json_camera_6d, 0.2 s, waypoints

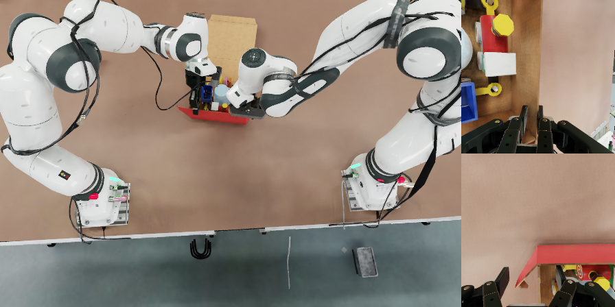R 72 -166 1166, 1 31 95, -99 -11 5, 70. L -139 -173 1171, -6 79 60, -11 60 -80, 19. Camera 1139, -1 -31 -95
{"right": {"position": [0.072, -0.166, 1.166], "rotation": [-0.124, 0.944, -0.307, -0.992, -0.114, 0.050], "gripper": 0.070}, "left": {"position": [-0.139, -0.173, 1.171], "rotation": [0.992, 0.113, -0.048, -0.107, 0.596, -0.796], "gripper": 0.019}}

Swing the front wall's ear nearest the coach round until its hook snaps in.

{"right": {"position": [0.072, -0.166, 1.165], "rotation": [-0.124, 0.944, -0.306, -0.992, -0.113, 0.053], "gripper": 0.070}, "left": {"position": [-0.141, -0.173, 1.172], "rotation": [0.992, 0.115, -0.046, -0.106, 0.598, -0.794], "gripper": 0.018}}
